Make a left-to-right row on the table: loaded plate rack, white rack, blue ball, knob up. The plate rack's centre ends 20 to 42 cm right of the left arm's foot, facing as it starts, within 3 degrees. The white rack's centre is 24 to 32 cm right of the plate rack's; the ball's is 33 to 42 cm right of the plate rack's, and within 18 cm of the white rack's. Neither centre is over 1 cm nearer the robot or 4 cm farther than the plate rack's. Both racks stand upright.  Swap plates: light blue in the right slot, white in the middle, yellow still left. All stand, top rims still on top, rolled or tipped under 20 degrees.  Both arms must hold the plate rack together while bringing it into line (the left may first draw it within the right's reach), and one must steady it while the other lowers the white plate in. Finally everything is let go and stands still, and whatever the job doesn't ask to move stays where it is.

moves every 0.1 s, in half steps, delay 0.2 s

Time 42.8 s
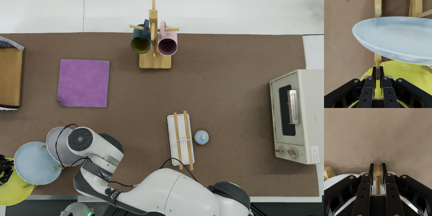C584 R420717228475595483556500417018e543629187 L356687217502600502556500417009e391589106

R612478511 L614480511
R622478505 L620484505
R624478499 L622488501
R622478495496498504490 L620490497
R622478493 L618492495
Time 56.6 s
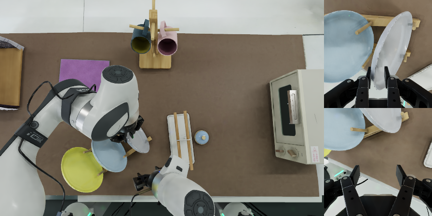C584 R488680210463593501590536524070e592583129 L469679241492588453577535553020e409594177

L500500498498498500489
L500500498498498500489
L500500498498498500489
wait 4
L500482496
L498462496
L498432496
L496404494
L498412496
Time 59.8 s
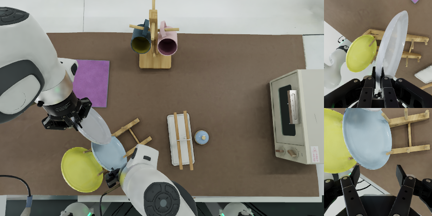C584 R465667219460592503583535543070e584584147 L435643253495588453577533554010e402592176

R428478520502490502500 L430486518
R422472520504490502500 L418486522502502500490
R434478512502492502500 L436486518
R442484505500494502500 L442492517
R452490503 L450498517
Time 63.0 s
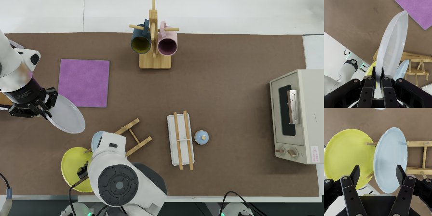C584 R446665226458591501578535553070e575590165 L408650261496589454578531554010e396592177

R500522500
R500508500
R502504500
R502504500
R502504500
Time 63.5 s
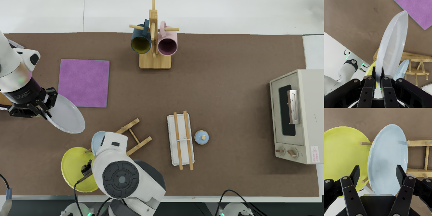C584 R446671226459591501578535552070e574591167 L408649261496589455578531554010e396592177

R502504500504498500460
R504504500504498500460
R504502500502498500460
R506500500502498500460
R506498502502498500464
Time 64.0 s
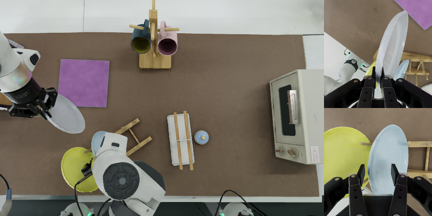C584 R445672226458591502577535553044e574591167 L408649261496589455578531554010e396592177

R508500502502500498471
R508500502500500498483
R508502500500500498488
R506502498500500498489
R504504496498500498489
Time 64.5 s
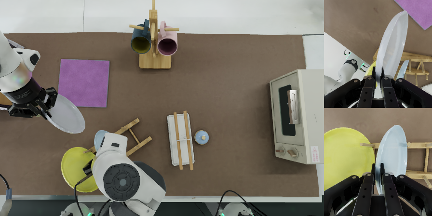C584 R445672226458591503577535553011e574591166 L408649261496589455578531554010e396592177

R504504496
R504504496
R504504496
R504504496
R502486494
R500468494
R498440492
R492412492
R486386498
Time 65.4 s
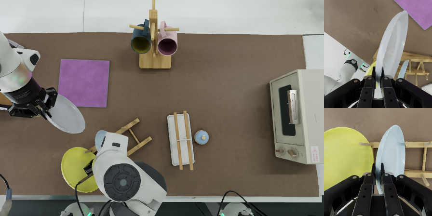C584 R447671226459591502578533553010e574591166 L408649261496589455578531554010e396592177

R484372500
R484368502500504506490
R484370502500504506490
R508398520500504506490
R533424539500506504490
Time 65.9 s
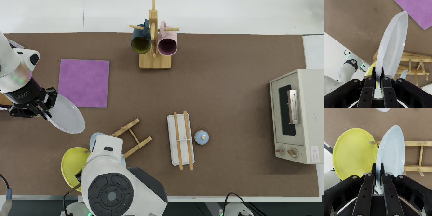C584 R447655225461592502577532555010e576589163 L408649261496589455578531554010e396592177

R535450539498506504490
R547478547
R553496547500500504490
R559510549
R561514545
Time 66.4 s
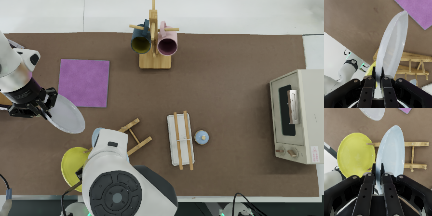C584 R453647230461592503578531554010e578588161 L408649261496589455578531554010e396592177

R553510539
R543504533504502506490
R531498527504502506490
R523494521504502506490
R512488518504502508490
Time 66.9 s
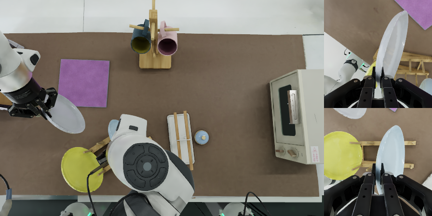C584 R464653238463593502579530554010e580587160 L408649261496589455578531554010e396592177

R506490514504502508490
R500492512504502510490
R498494512504500510490
R498496512504500508490
R500496512504502508490
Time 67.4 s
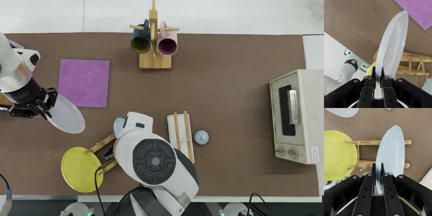C584 R467656239464593502579529554010e581587160 L408649261496589455578531554010e396592177

R498492512504502508490
R496486512504502508490
R494480510504500508490
R494478510504500508490
R494476512504500510490
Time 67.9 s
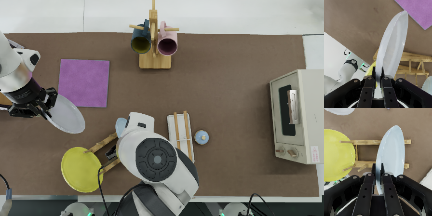C584 R468659239464593502579529554010e581587159 L408649261496589455578531554010e396592177

R494476512504502510490
R496480508502502508490
R498488504
R498494498
R496500498
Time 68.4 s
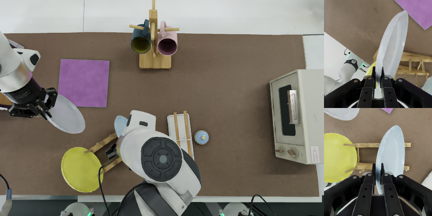C584 R468656241461592504578531554010e582586159 L408649261496589455578531554010e396592177

R496502498
R496502498
hold
hold
hold
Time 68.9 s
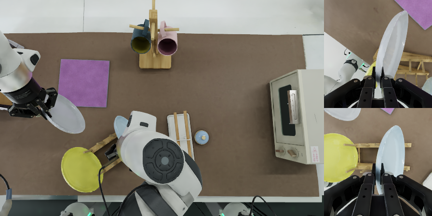C584 R467656240460592504578531554010e582586158 L408649261496589455578531554010e396592177

hold
R500522502500498504490
R502542502502496506490
R504566504502496506490
R506580502
R504562500
R498556498502498498490
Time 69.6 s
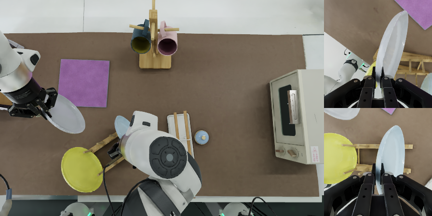C584 R468661241458591504577533555010e582586158 L408649261496589455578531554010e396592177

R494548500
R490546500502498498490
R488546502504498494490
R488542502506498492490
R486536502506498492490
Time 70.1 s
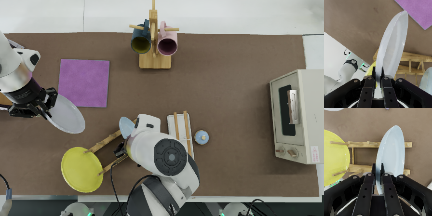C584 R469671240458591505577533555010e582586159 L408649261496589455578531554010e396592177

R486530502506498492490
R484526502506500492490
R484526502506502492490
R484528500506504490490
R484528500504504492490
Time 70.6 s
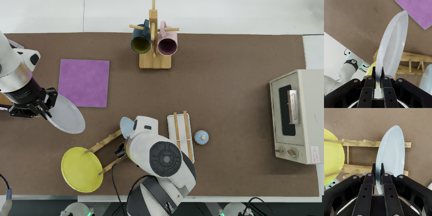C584 R469675240461592507576528558010e581587160 L408649261496589455578531554010e396592177

R484522502502502494490
R486516504
R488512506
R488510508
R488510508
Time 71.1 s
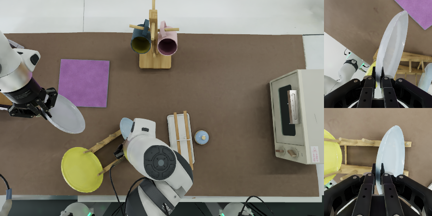C584 R468678239463593508577526558010e580587161 L408649261496589455578531554010e396592177

R488508506
R488504506
R492502506
R496502504
hold
